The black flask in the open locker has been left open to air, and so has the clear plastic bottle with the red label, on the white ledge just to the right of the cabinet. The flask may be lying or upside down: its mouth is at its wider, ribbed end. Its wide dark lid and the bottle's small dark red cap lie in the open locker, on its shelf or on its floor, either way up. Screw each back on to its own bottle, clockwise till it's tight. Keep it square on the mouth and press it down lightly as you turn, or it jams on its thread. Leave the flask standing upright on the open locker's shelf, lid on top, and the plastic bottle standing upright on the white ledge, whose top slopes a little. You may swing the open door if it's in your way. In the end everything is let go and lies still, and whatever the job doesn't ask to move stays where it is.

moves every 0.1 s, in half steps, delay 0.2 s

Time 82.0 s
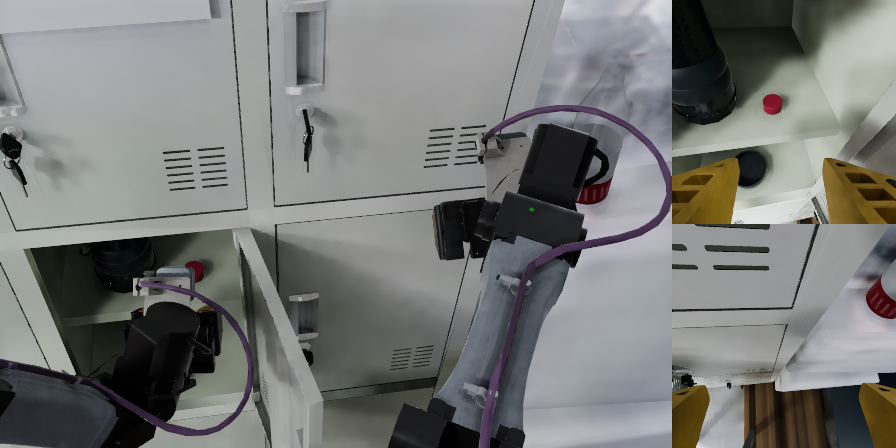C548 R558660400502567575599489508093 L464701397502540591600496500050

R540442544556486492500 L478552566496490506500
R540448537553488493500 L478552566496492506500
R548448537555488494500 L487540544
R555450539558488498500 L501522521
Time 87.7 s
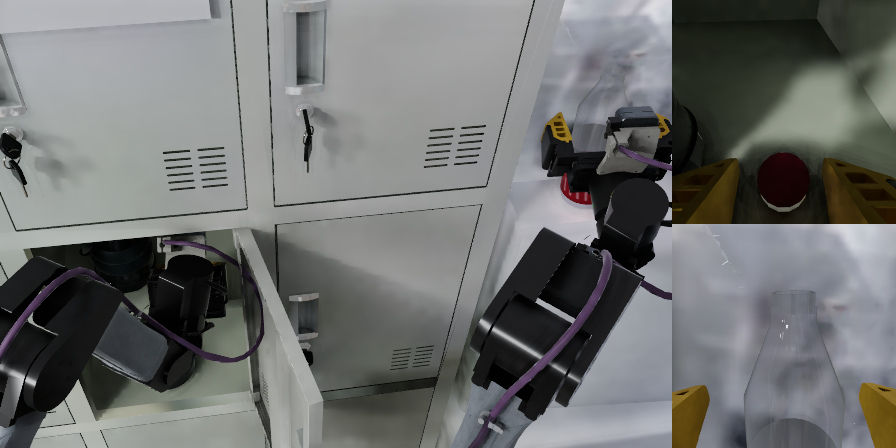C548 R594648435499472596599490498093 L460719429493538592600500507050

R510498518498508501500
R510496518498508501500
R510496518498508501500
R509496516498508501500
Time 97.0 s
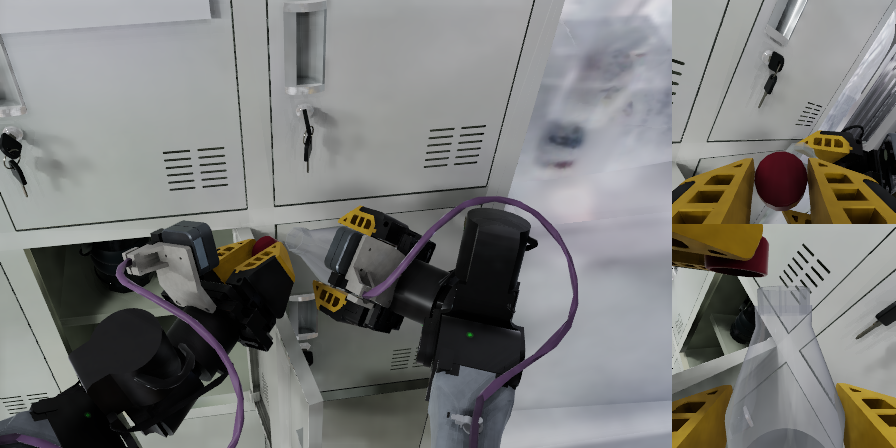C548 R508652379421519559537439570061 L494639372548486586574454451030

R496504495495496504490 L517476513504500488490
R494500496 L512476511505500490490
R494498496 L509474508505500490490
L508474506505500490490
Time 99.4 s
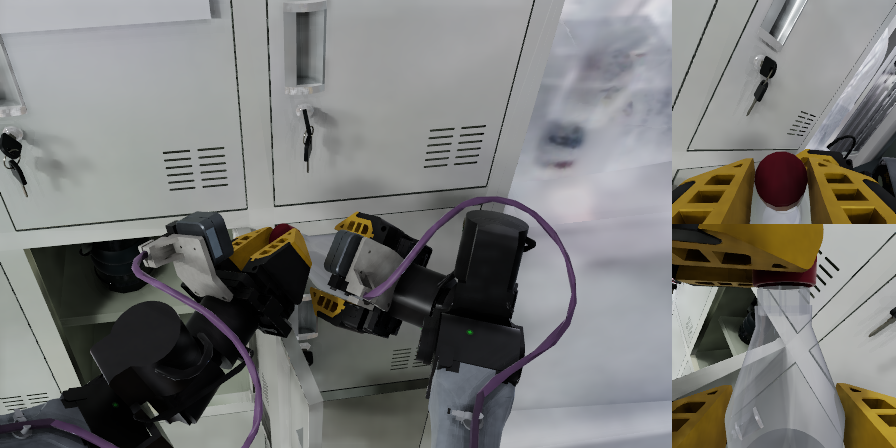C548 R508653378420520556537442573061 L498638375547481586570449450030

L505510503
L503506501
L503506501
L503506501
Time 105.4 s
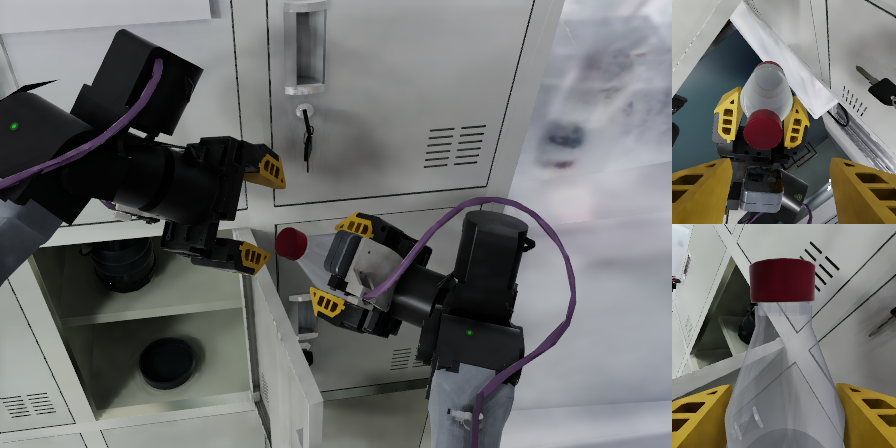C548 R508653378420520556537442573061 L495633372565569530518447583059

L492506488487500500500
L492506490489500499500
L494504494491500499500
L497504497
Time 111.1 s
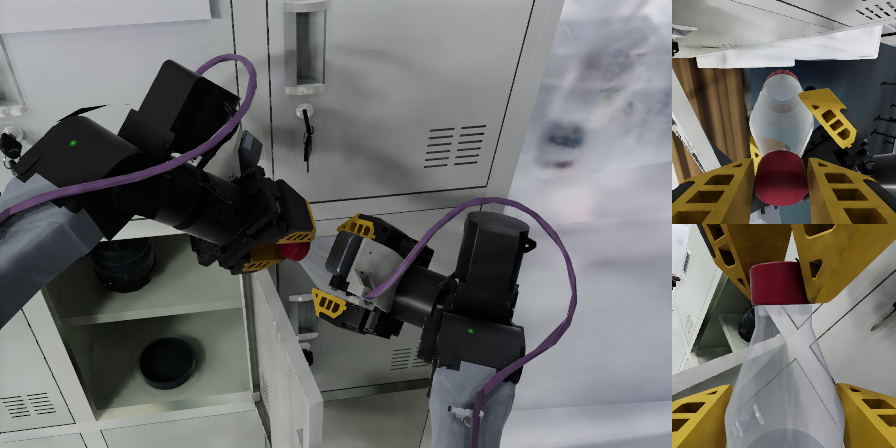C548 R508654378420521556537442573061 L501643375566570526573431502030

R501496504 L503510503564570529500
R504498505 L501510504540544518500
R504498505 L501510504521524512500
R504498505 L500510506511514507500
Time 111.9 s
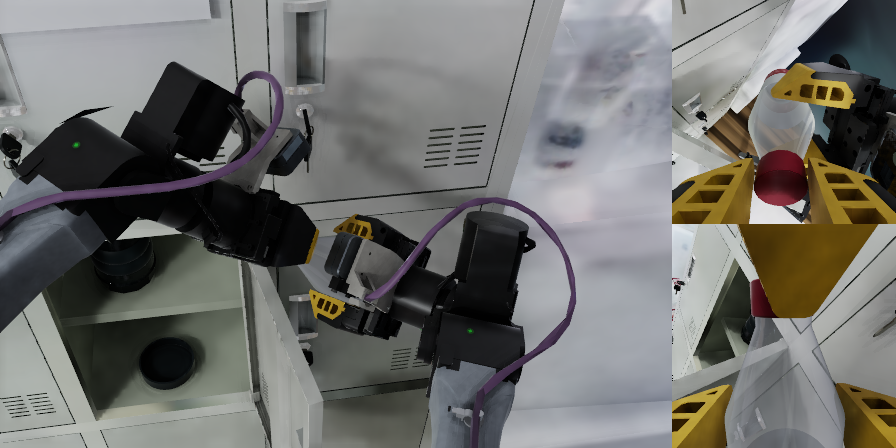C548 R507654378419520555536442574061 L502643374566570525569456442030

R503496503 L501510504
R503496503 L503508501
R503496501 L502508499
R500494500 L499506498
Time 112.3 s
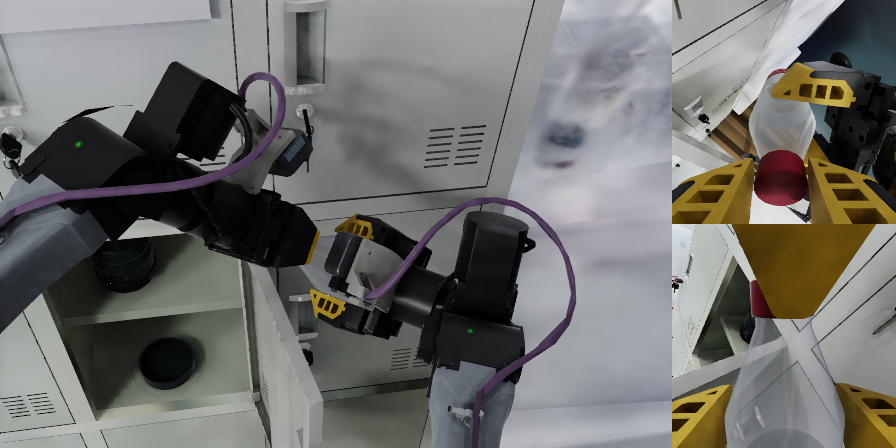C548 R508654378420521556536442573061 L502644375566571525568457440030

R500494500 L497506499
R500494500 L497506499
R500494500 L499506498
R500494500 L499506498
R500494500 L499506498
R500494500 L497506499
R500494500 L499506498
R499494498 L499506498
R499496498 L497504499525530513500
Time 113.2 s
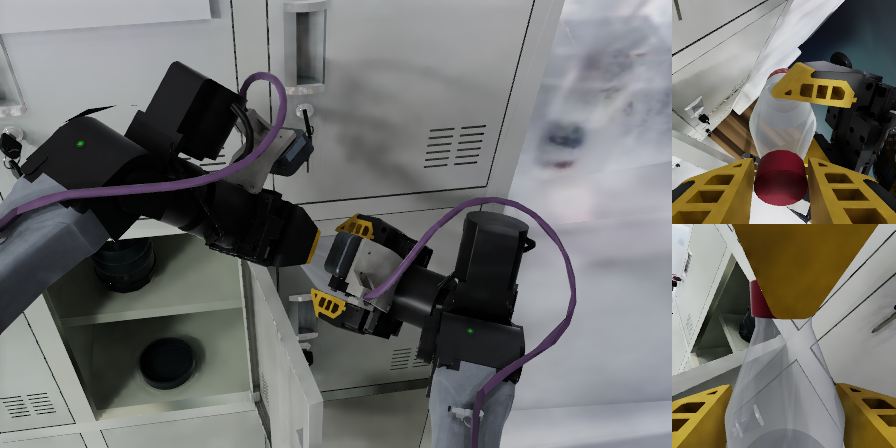C548 R508654378420521556536442573061 L502644375566571525568457440030

R499496498 L497504499554558522500
R499496498 L497504497576582532500
L497506497590596538500
L495504497596602542500
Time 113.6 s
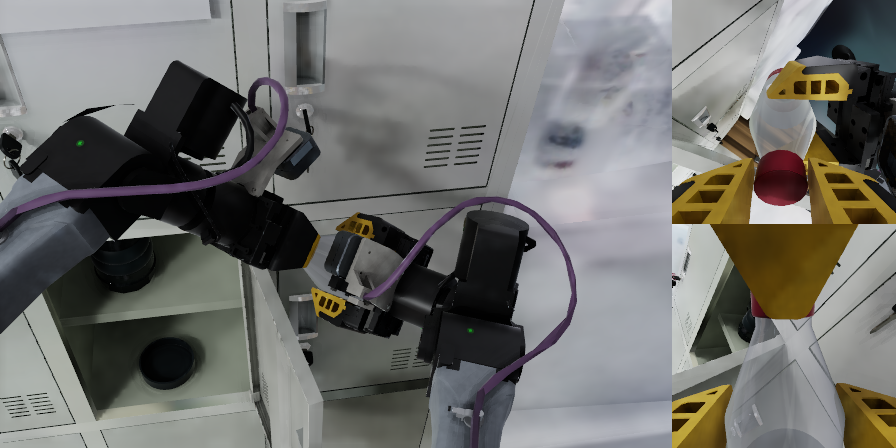C548 R508654379420521557536441572061 L502644375567570525560469427030

L493504498600604543500
L493504498603606544500
L491506499603606544500
R497500497 L489504499606606545500
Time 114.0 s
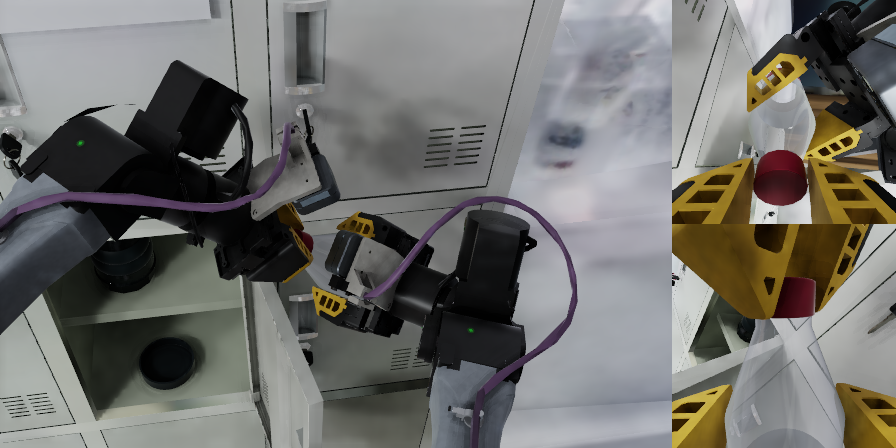C548 R508653379421521557536441572061 L503643374567570524520514403030

R497502497 L489504499607608545500
R497504497 L489502499607610545500
R497504497 L491502499610614546500
R497504497 L493500498581584534500
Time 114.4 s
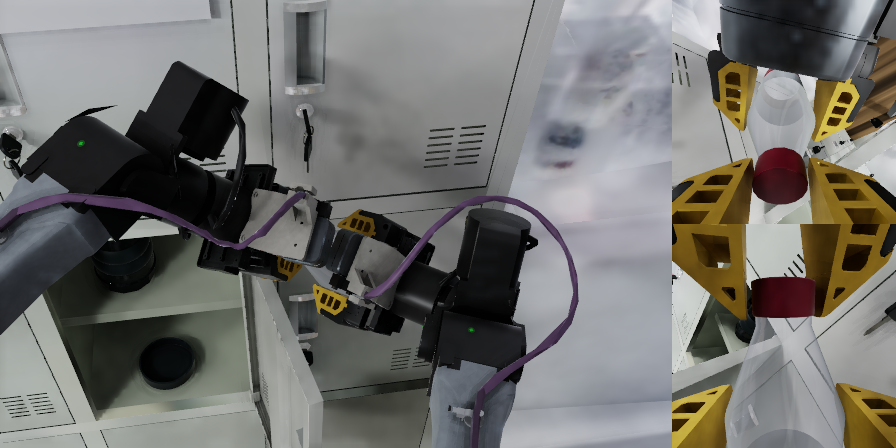C548 R508653379421520557536440571061 L503644374567571524470555422031

R497504497 L494500496552556523500
R497506497 L494500496532532515500
R497506497 L494500496518520509500
R497506497 L494502496511514507530
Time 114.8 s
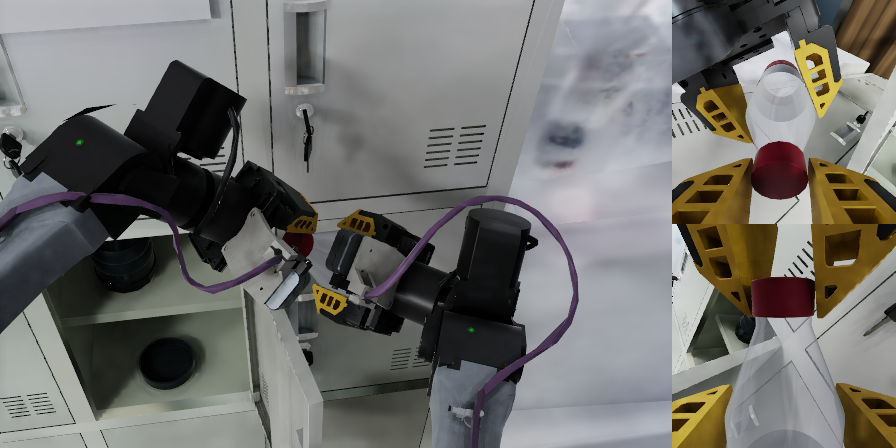C548 R508653379420520557536440572061 L502644375566571525440570461031

R497506499 L494502494508510506530
R497506499 L501496496506506500517
R509514510495508497490 L503484497505502496500
R517520520494514496490 L503478495504500494500
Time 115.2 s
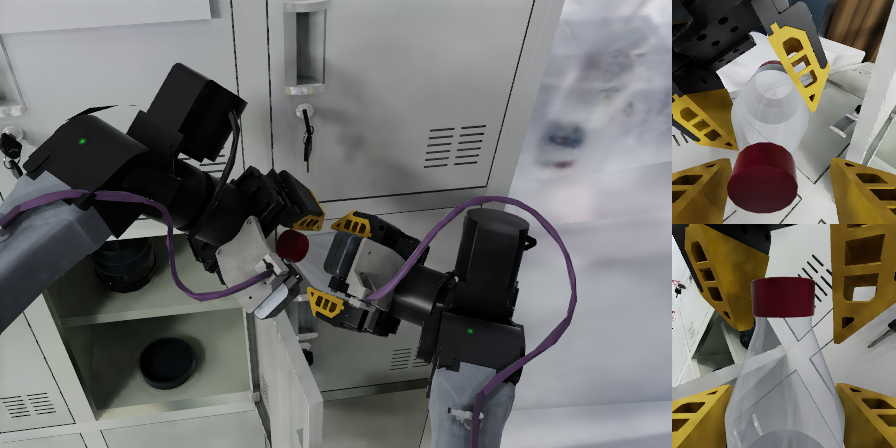C548 R506651377417517553534440573061 L501646375563574524433568469060

R517520520494514496490 L503478495504500492500
R515520520494514496490 L491466490502498493500
R515520518492512496490 L479456486503498495500
R511520515492512496490 L473452483
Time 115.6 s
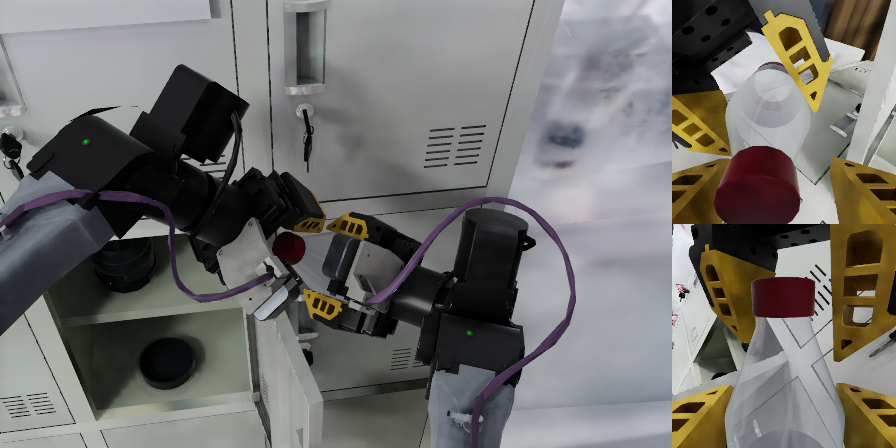C548 R506650376416517552533440573061 L501647376563574524433568470060

R510518511493508498490 L470446478
R506512506496506499490 L469446477
R503512503 L465448478
R521504508497508505490 L467458477499494490500
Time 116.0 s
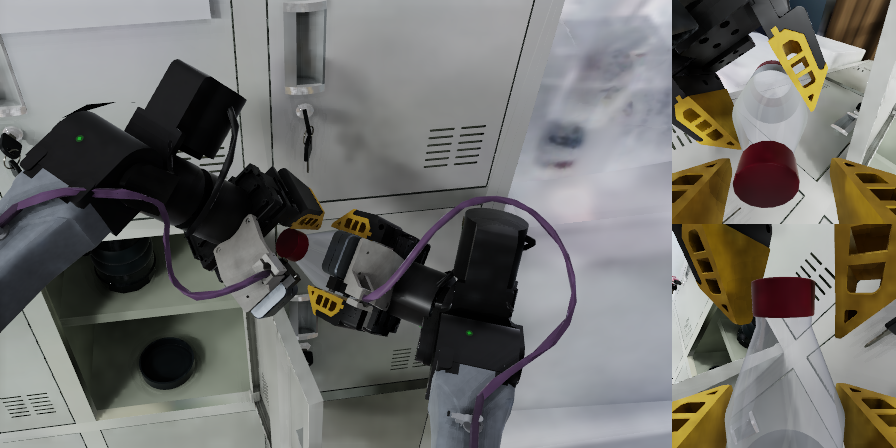C548 R507651378419519556535439571061 L500645375563573525433568470060

R541498516499514509490 L473470475497490484500
R554488522500516513490 L477480474494486481500
R551482521502514514490 L485486480492482475500
R553478520504512518490 L492490490490476470500
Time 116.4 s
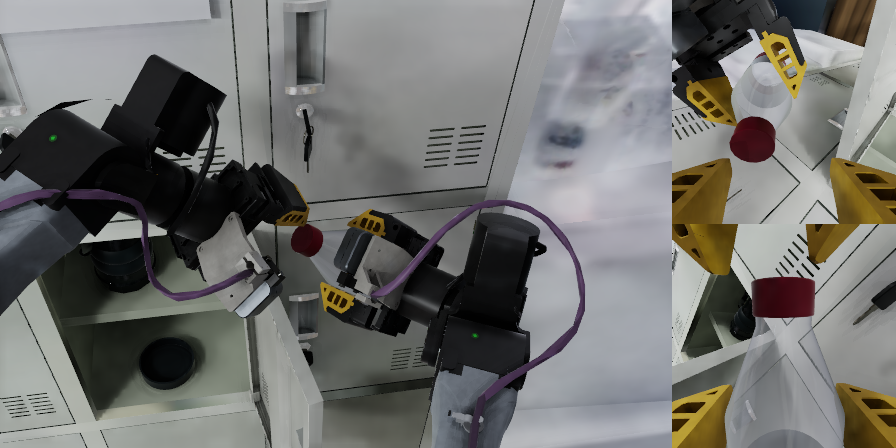C548 R512652380424519562542441569061 L496642373563573526434569469060

R560474522504514520490 L493492492489472466500
R560472522504514520490 L494486496491472465500
R562466522508514518490 L495482497492470463505
R562466522508516518490 L496480499493470460505
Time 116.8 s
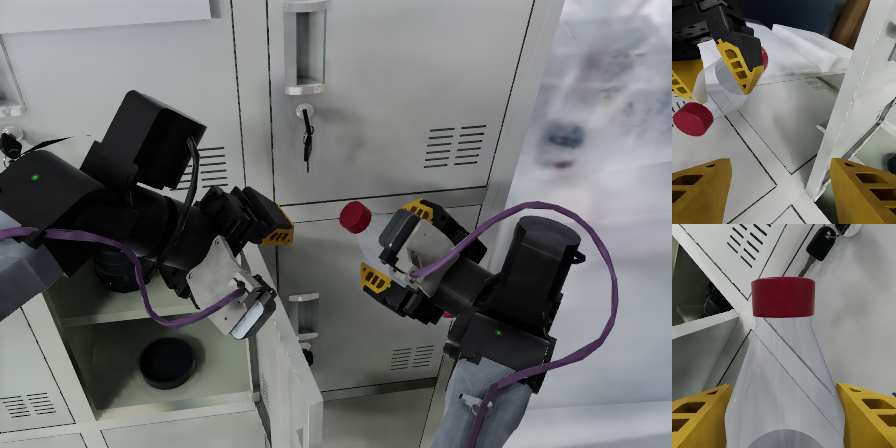C548 R524652386433515573557446563061 L494647370566570529443571459060

R562468522508516516490 L493484498494470462500
R563466524508516516490 L494484500494468462500
R566466527508518516490 L493482504494466464500
R565468525508518516490 L492484507495466466500
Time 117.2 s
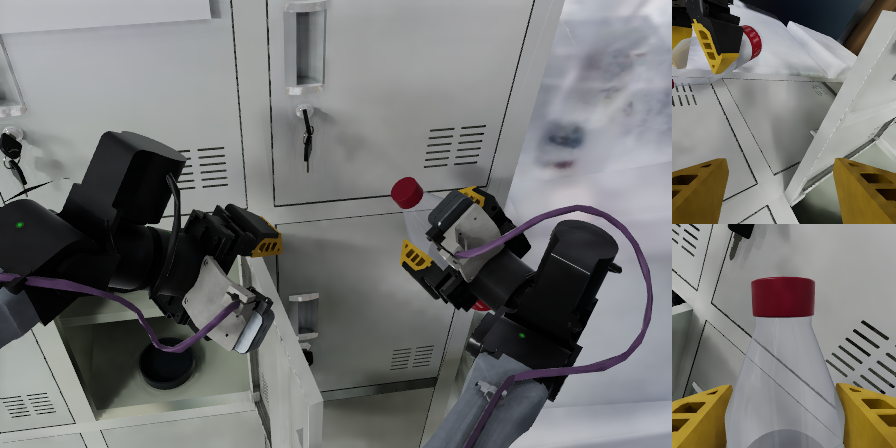C548 R537649391444508582570451553061 L493650368570563535457575449064

R568468528508522516490 L490486509495466466500
R573468531507524515490 L490490508495464466500
R576468532507526515490 L489490506495466466500
R581464536507530515490 L489490506495466466506
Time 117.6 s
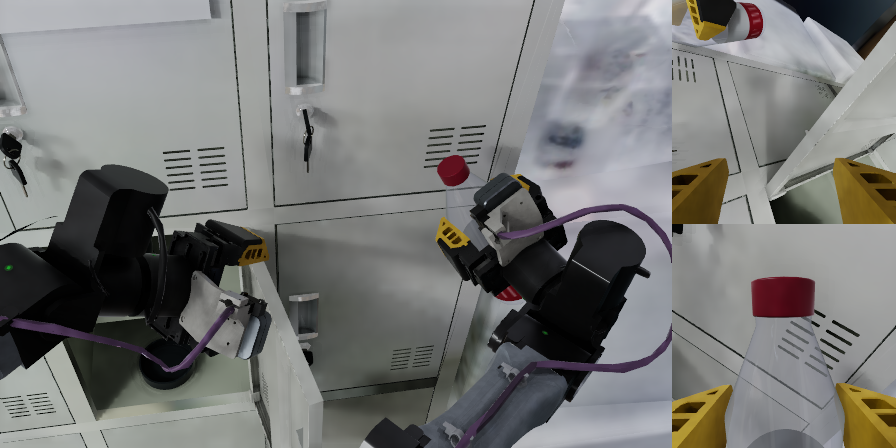C548 R548646395452502588579458544061 L490654368571557542474576441064

R586454537511532513490 L490488509497464465506
R587446539512532511490 L490490509497464465500
R589442540514532510490 L489492510497464465500
R592442541515532512490 L487492511497462465500
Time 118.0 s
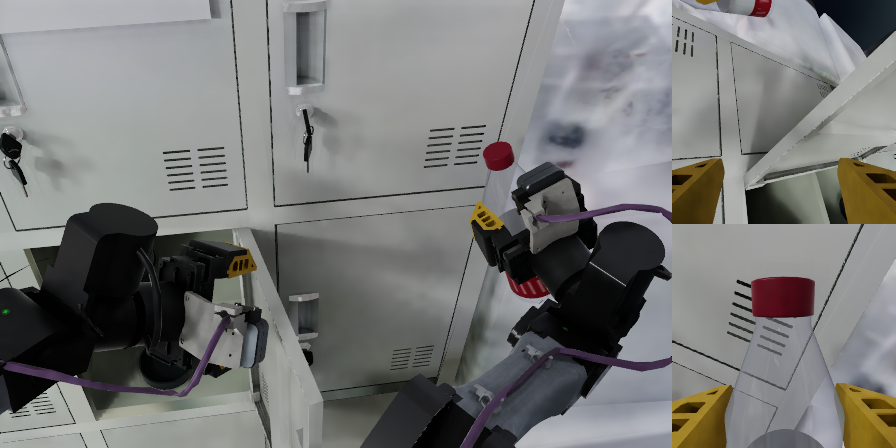C548 R560647400464499593589468533061 L489659367570552549490575434070

R591444539515532512490 L485490513497462465500
R594446541515532514490 L485490513499462465505
R594446541515532514490 L484492516499462465505
R594444541515532514490 L482494516499462465500
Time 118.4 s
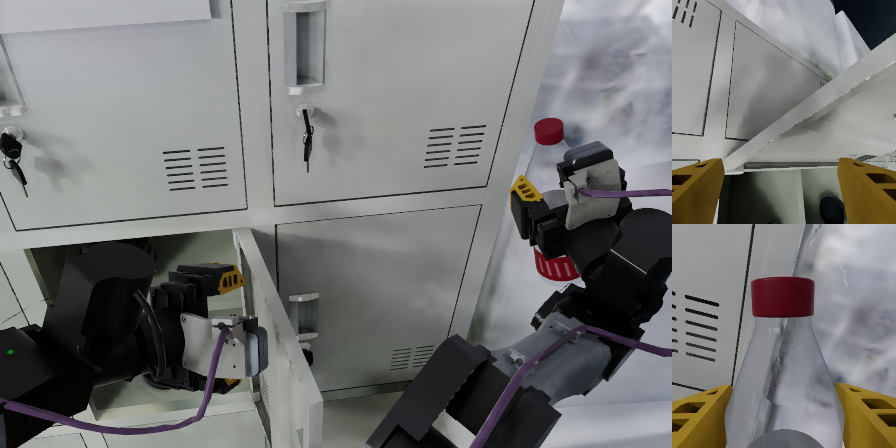C548 R573644406478495598595476520061 L487664366566548557507572431071

R590448548515530514490 L480498517498460463500
R585450554517528513490 L478502518498456461500
R568456547516524510490 L482494516500462462500
R549464560519518506490 L479498520499458460500
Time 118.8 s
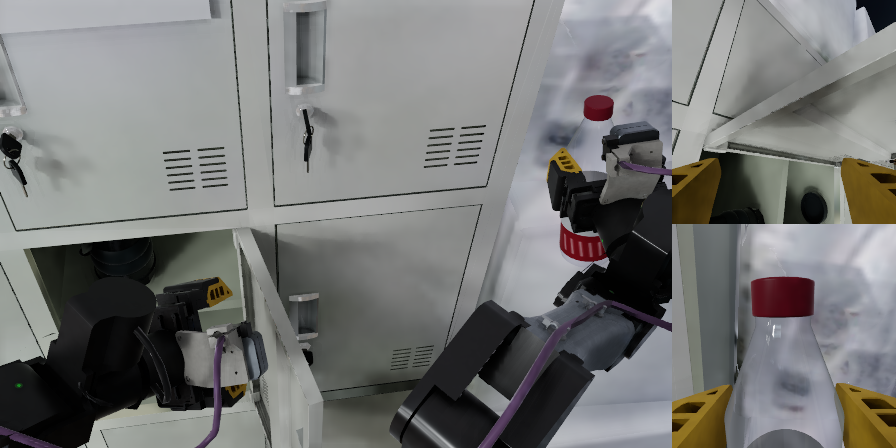C548 R586641414492492599599485506061 L485671367561545565524567430074

R530468572523512501490 L477504525501454458500
R514464561522508497490 L480496521501462464500
R509468565523508494490 L478504524501460464506
R507462567527508491490 L478514528500456462506
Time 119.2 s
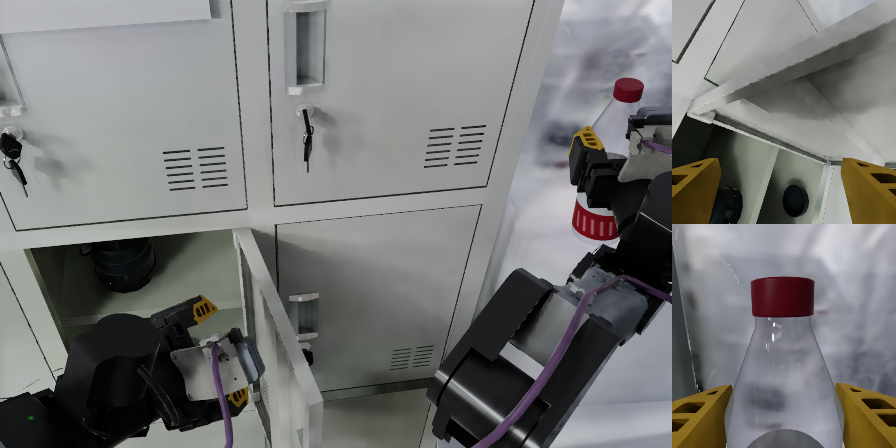C548 R594643423501488599600492499061 L482678367554542573543561434074

R509454558526506489490 L482516523499462466500
R503460535520504491490 L477530525498458467500
R505456509516506492490 L474528530500454462500
R503450503518506490490 L469544533499450460506
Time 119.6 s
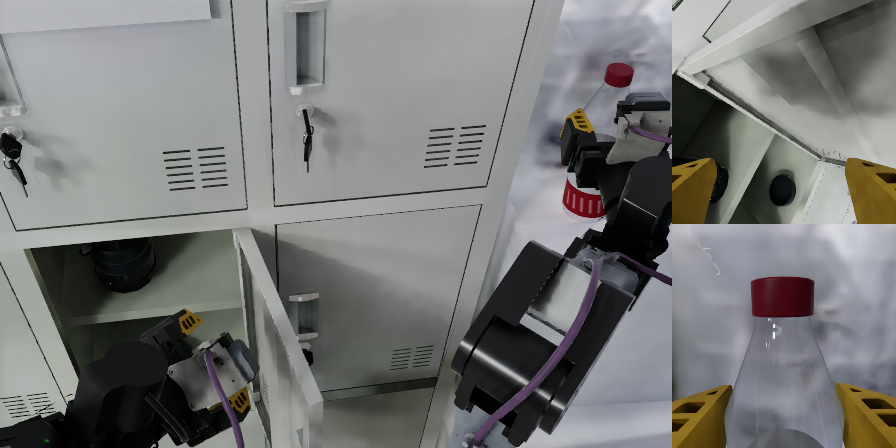C548 R594645433501484599600493498061 L479685368545540580558555440080

R503454503516504491490 L465554535499448458506
R503456503514504491490 L474524530505456463500
R503466501511504494490 L477518533508458460500
R503482501505502496490 L476518535510456459500
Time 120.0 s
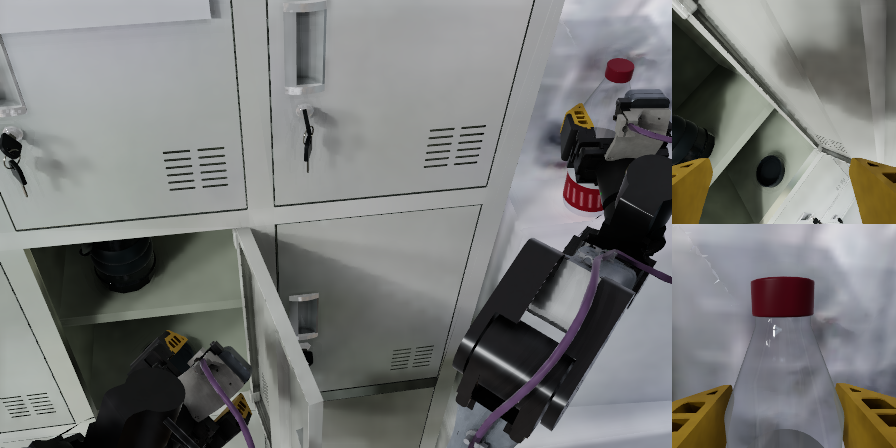C548 R594642433502480598600492496061 L475698371532541585573547450085

L475526532507460464500
L468536532506460466505
R499504503 L468536536507458464505
R499506503 L468538536508458466500
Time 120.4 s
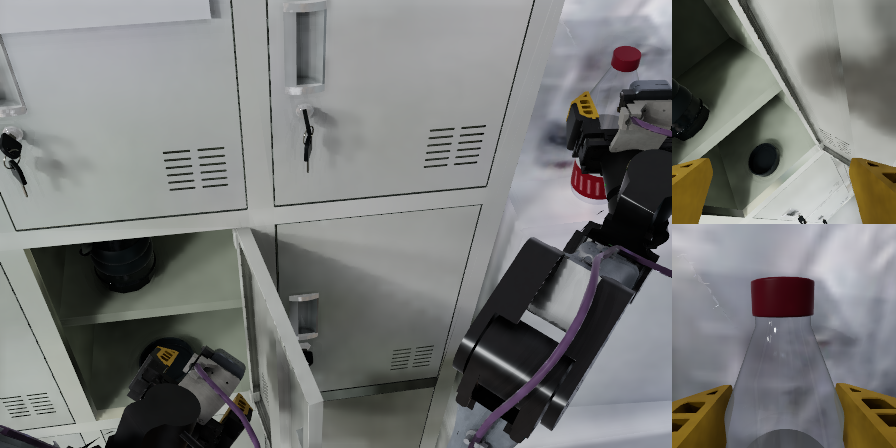C548 R595638433503476597599489494061 L472707374521540589584539463086

R499506503 L466544538510458467500
R499506503 L467538547513456464500
R499504503 L471538552513456464500
R499504503 L475536557517456463500
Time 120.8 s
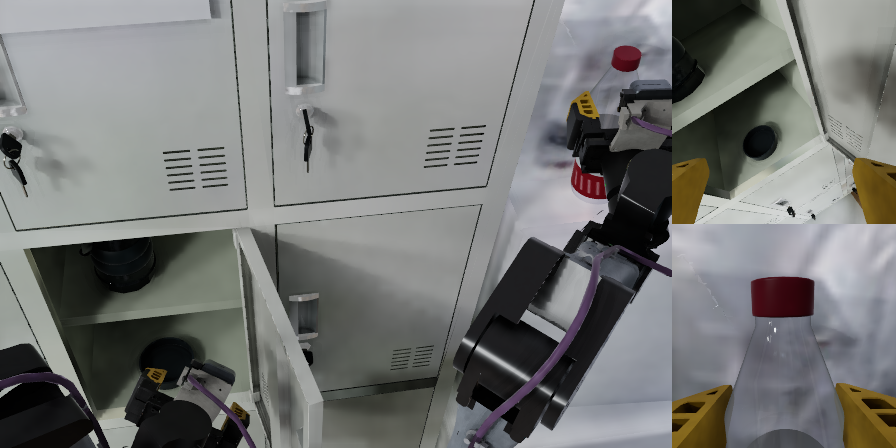C548 R595638433503476597599489494061 L468720376510542590591533475090

L475536559518458465500
L472544556517458467500
L475526544516466472500
L474528542517468473500
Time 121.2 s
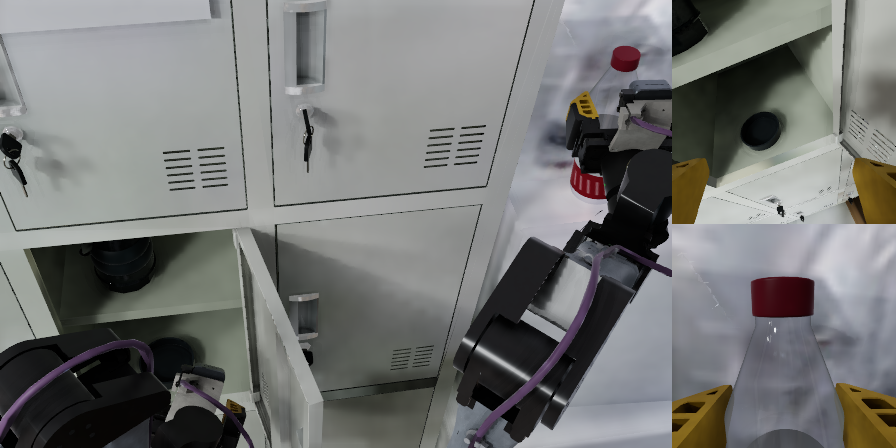C548 R595639433503476597599489494061 L464731382498541591596525491090

L472536543515468474500
L470556548513466477500
L473540539513470481500
L470542537513472481500
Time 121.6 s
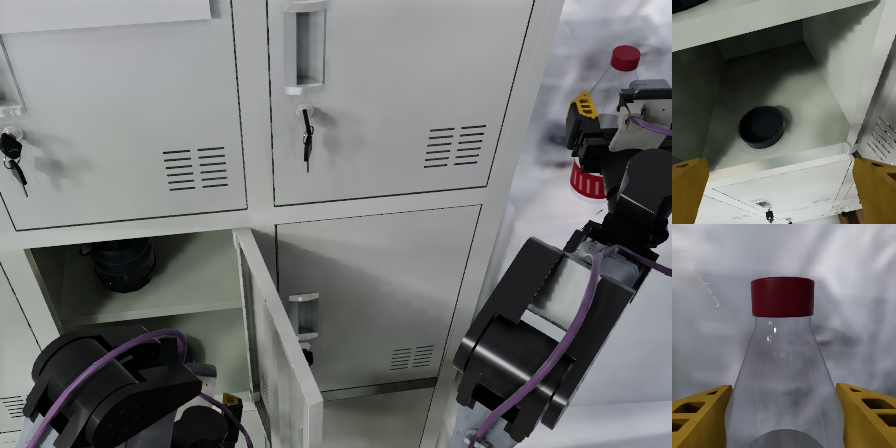C548 R595638433503476597599489494061 L462740387491539592599517503090

L469544540515470480500
L466558543513470481500
L467548534511472484500
L469538527510476486500
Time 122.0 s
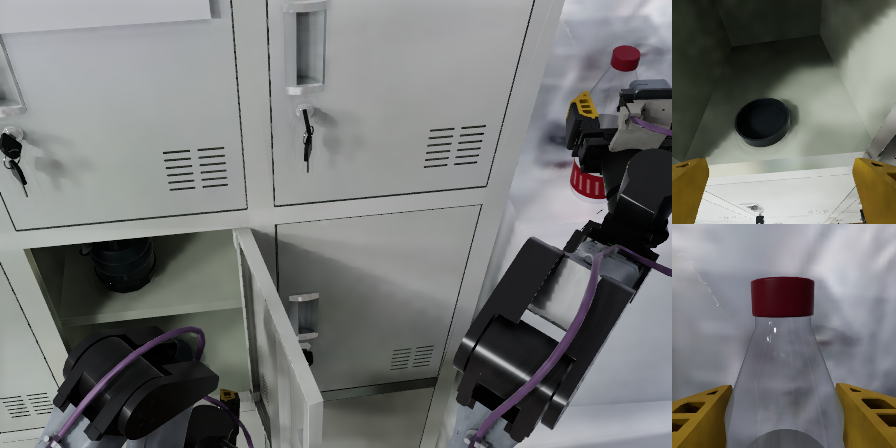C548 R595639433503476597599489494061 L459749393484537591599511513090

L473530526512478485500
L475530525511478488500
L473528521509480489500
L474524517508482491500
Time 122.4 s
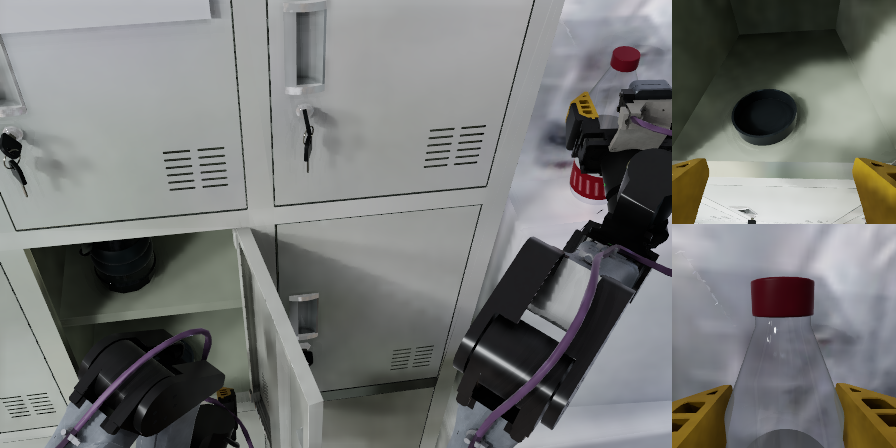C548 R595639433503477597599490494061 L457757397479536591598506520090

L475522514508484493500
L474522511506484494500
L476520510506484494500
L477516512506484494500
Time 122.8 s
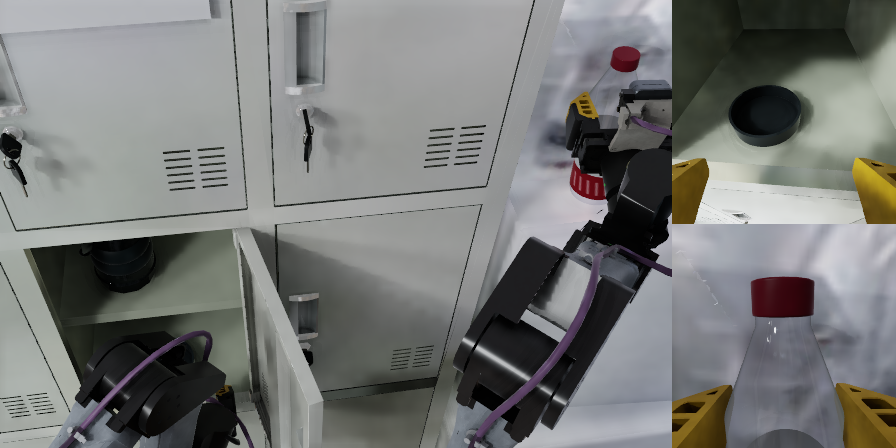C548 R595639434503477597599490494061 L456761399476536590597504524090

L477516512506484494500
L475516508505486496500
L476514504503486497500
L477510501503488497500
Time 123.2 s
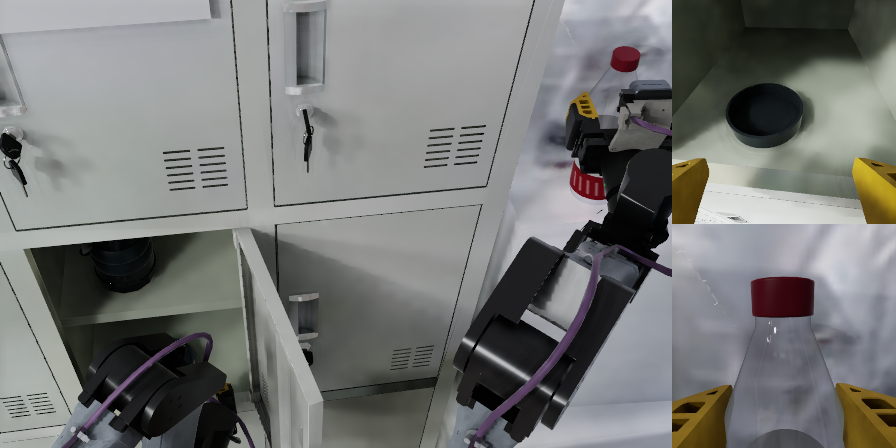C548 R595639434503477597599490494061 L455763401475535590597501526090

L479506501503488497500
L479506501503488497500
L479506501504488499500
L482506502504490499500
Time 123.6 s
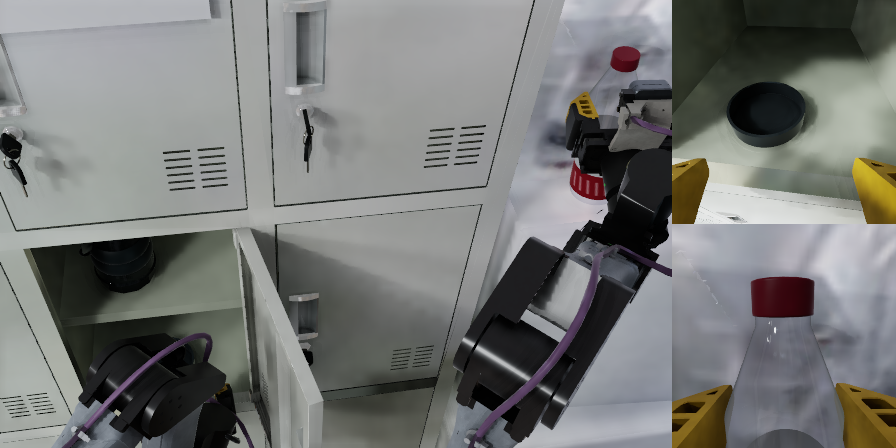C548 R595639434503477597599490494061 L455763401474535590596501527090

L487506500502494499500
L496502499
hold
hold
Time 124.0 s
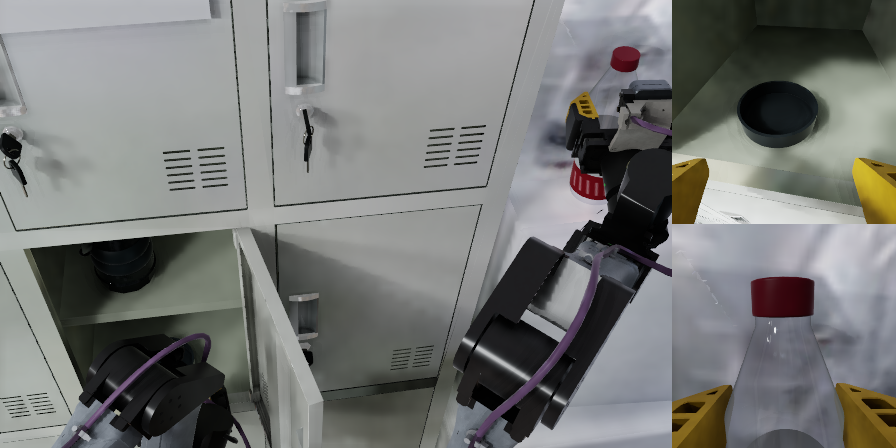C548 R595639434503477597599490494061 L452764401470534589595500531090

hold
hold
R500514513504500501490 L496508520500496500500
R502526525507500502490 L489518542500490500500
R501534527509500503490 L480528555498486501500
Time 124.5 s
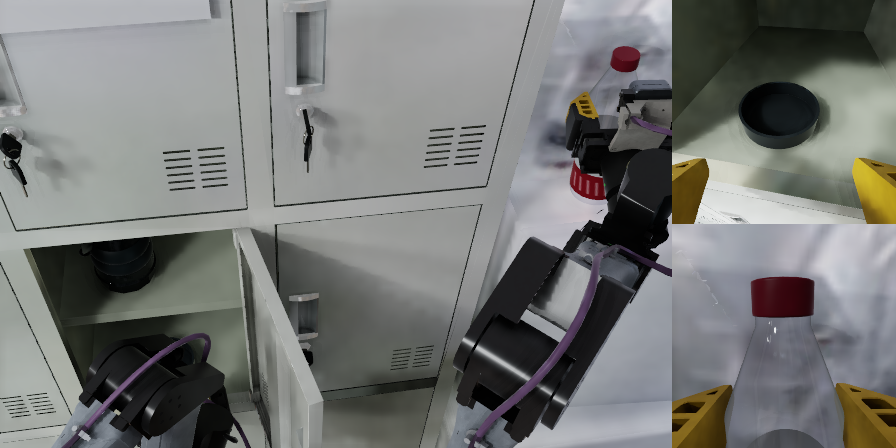C548 R595639434503477597599490494061 L452764401470534589595499532090

R502526520511502503490 L471536552495484504500
R504508505515504499490 L470542535491490505500
R506502498515504499490 L475544525487496506500
R507500496511504501490 L478538522487500506500
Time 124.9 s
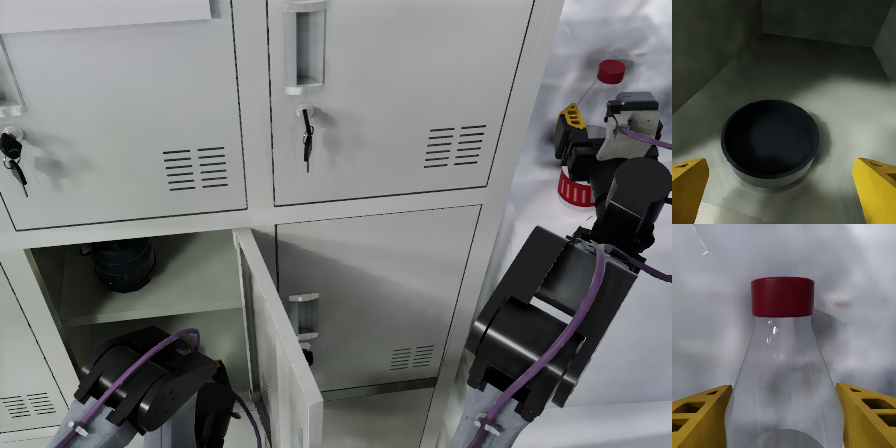C548 R594647439501477597600491496061 L451766411465530589592495539090

R504500494507504502490 L483530527489502506500
R504500494505504503490 L489520529489506506500
R504500494505504503490 L494518525489508506500
R504500494505504503490 L498518520487510506500
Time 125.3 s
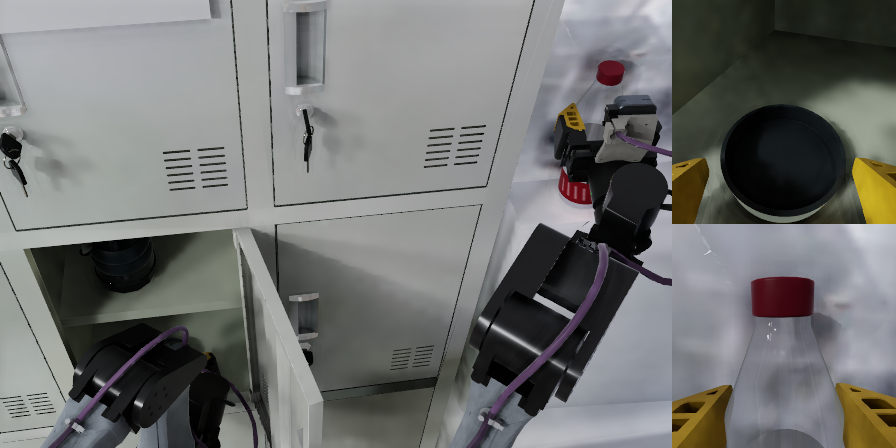C548 R594647439501474597599490496061 L446769416460530586590495543090

R504500494505504503490 L504518513487510506500
R503500495 L506520511487512506500
R503502495 L504520511487512506500
R501506496 L501520515489510506500
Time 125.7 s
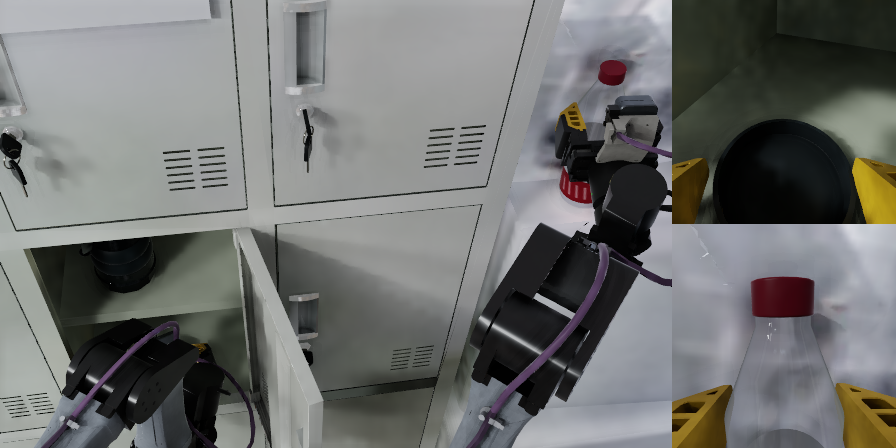C548 R595647439502473596599490495061 L444769419459530586590494544090

R499508498 L499518515489510506500
R499508498 L502518514489510506500
R500506500 L506518506489510506500
L509518503487512506500
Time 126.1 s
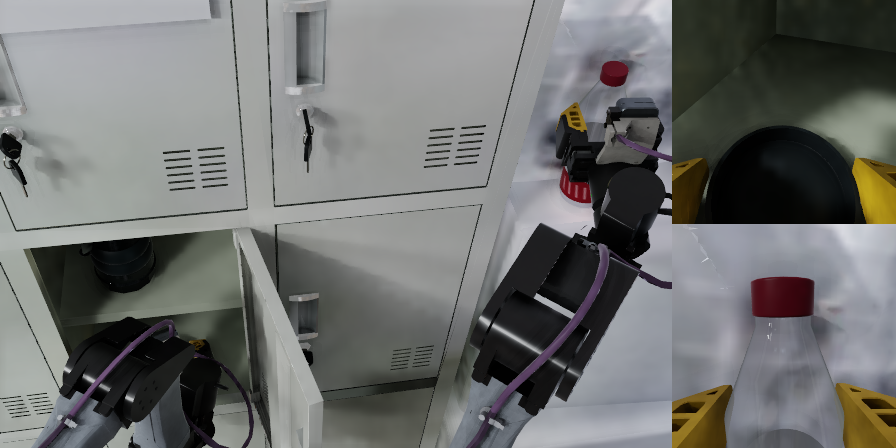C548 R595647438503471596599491494061 L443769421459530586590495544090

L508518499487512506500
L508518499487510506500
L508518499489510506500
L508518499489510506500
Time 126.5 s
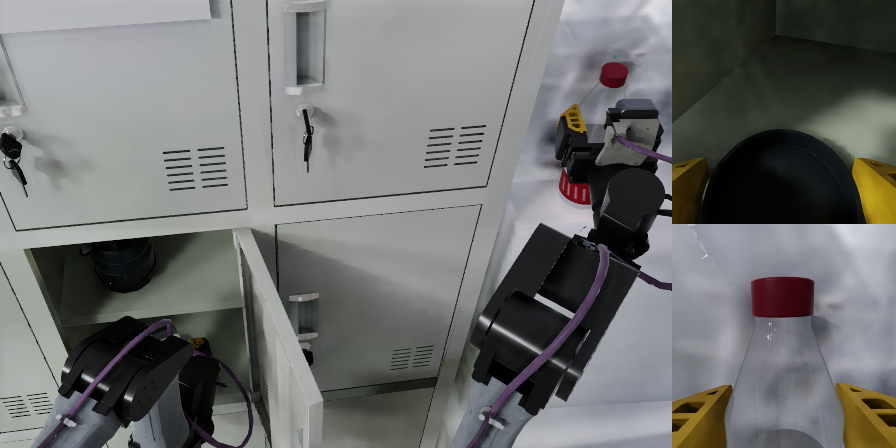C548 R595647438503472596599491494061 L443769422459530586590495544090

L506518498489508506500
L504518494491506505500
L502516493491504505500
L499516492491502503500
